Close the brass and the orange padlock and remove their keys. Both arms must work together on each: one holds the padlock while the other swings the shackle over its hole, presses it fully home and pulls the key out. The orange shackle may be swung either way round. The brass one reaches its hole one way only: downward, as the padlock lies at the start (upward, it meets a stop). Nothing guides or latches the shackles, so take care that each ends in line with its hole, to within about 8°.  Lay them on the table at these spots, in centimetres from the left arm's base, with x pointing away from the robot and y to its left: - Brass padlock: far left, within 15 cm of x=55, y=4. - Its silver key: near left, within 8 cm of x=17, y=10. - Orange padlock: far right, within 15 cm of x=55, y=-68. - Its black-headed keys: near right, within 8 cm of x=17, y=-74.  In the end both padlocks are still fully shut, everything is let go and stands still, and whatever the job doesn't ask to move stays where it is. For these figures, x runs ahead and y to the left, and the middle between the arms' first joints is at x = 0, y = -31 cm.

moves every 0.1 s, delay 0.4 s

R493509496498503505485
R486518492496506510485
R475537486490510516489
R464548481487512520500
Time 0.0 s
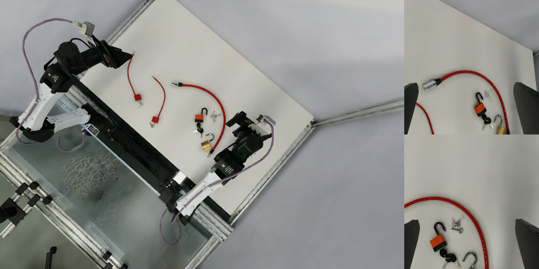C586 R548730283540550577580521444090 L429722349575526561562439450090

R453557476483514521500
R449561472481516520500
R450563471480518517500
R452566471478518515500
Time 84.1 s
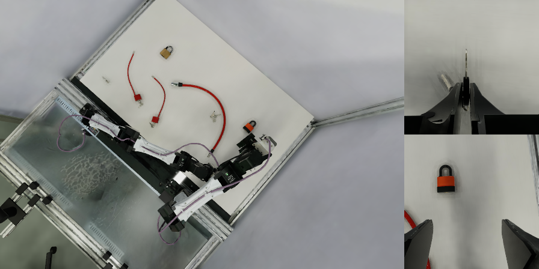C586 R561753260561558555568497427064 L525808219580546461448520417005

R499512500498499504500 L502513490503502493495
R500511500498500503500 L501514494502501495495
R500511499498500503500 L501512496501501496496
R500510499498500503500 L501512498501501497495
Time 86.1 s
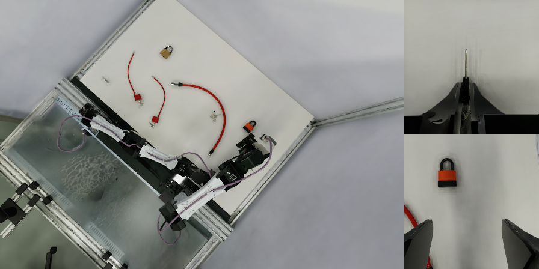C586 R561757260558561555570499428064 L529815211584532456446537424005

L497509502501500503496
L497509502501500503496
L497509502501500503496
L497509502501500503496
L497509502501500503496
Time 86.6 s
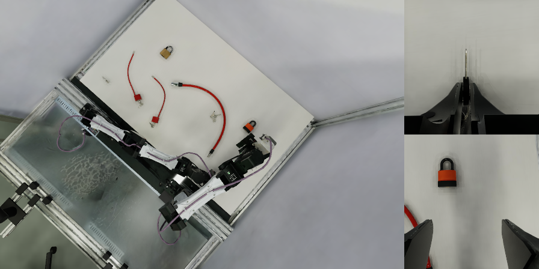C586 R561757260558561555570499428064 L529815211584533456446537424005

L497509502501500503496
L497508502501500503496
L497509502501500503496
L497509502501500503496
L497508502501500503528
L497508502501500503528
L497503502501500503523
L496494501501500503500
L491486503502500506500
L487477506502500510500
L477465515500496517500
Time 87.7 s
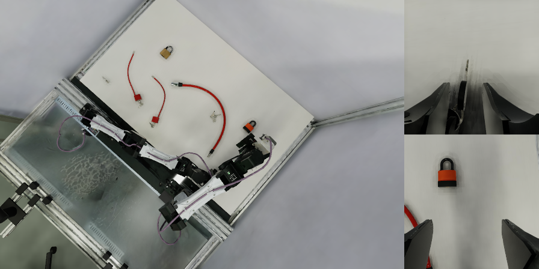C586 R561757260558561555570499428064 L528817211583535457446536424030

L470452522496492522500
L463439528490487526500
L463425533485482526500
L475419530484482518500
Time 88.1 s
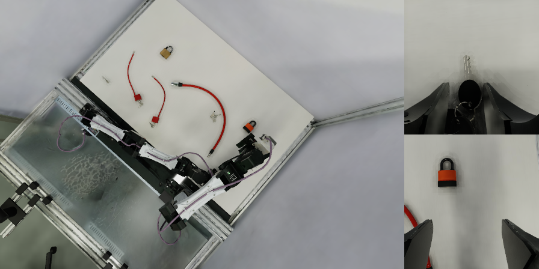C586 R561757260558561555570499428064 L527817212581540458444534424031

L488413524484484509500
L504415511486489498500
L513418499487494490500
L519421492488498484500
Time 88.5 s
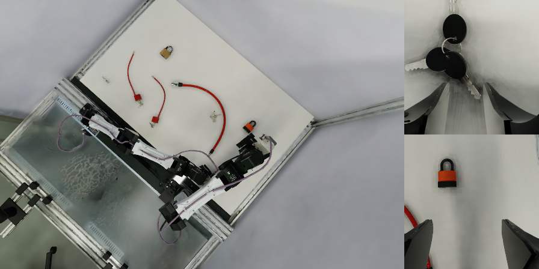C586 R561757260558561555570499428064 L511817220565568468445513417031

L523424491489500482500
L525422490490500480500
L526422491490500479500
L527423491491500479500
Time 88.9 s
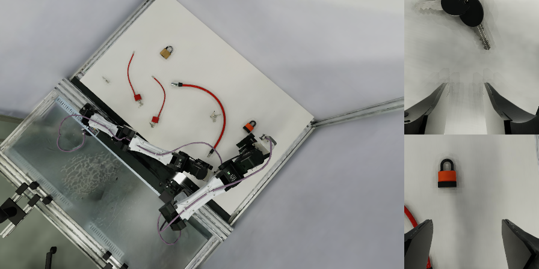C586 R561757260558561555570499428064 L505814227555579474456501410031

L526429492491501480500
L523445493493501483500
L518465494495501487500
L513484495497501492500
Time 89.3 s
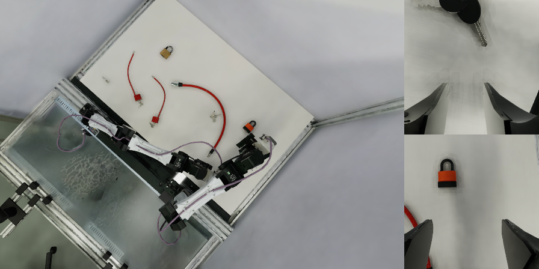C586 R561757260558561555570499428064 L504811226556578472456500410031

L507498495499501496500
L503503497
L501505498
L500506499
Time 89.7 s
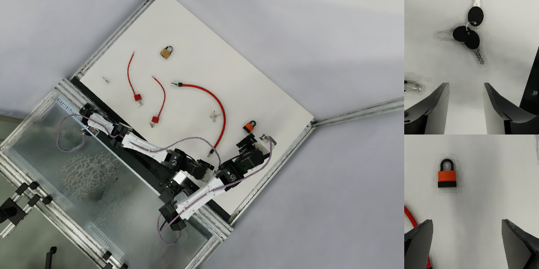C586 R561757260558561555570499428064 L510795225566568468456500410031

L499507499
L499507499
L499507499
L499507499
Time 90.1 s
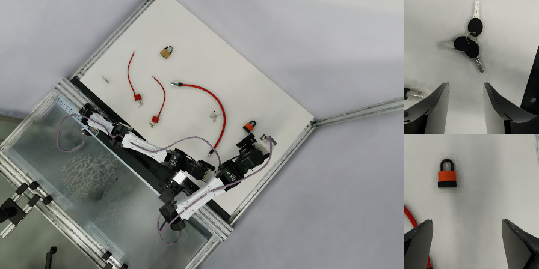C586 R561757260558561555570499428064 L511793224568565467456500410031

L498508500
L498510500
L498510500
L498510500
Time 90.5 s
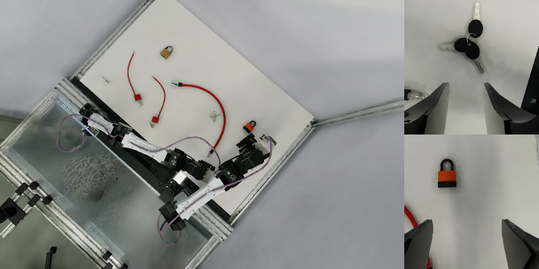C586 R561757260558561555570499428064 L511792224569564466456500410031

L498509500
L498507500
L498504500
L498502500
L498501501
